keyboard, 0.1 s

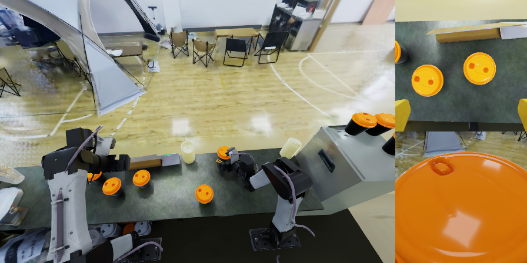R 150 806 482, -48 36 80, 86 1 51, 94. L -353 554 304, -4 89 45, 100 0 8, 94. Camera 850, -1 76 65, 100 2 0

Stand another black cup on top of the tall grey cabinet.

-
